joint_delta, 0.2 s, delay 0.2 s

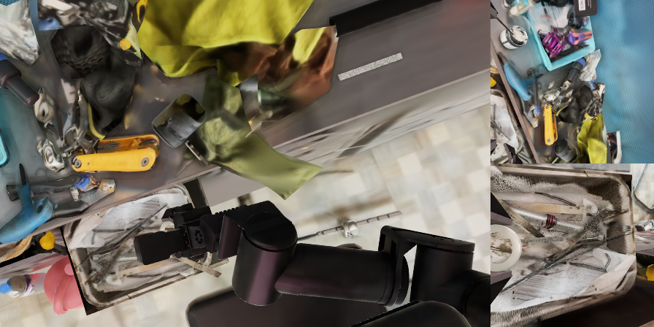R joints -13 0 63 -92 31 58 41, 302 166 -106, 18 48 -86, 98 -12 14, 48. L joints 28 23 68 -155 0 75 -85, 255 437 250, 76 -29 -58, -37 -93 -2, 107. Camera 229 47 899, 15 -5 -99, -34 -94 0

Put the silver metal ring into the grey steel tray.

R452501536561388478411513
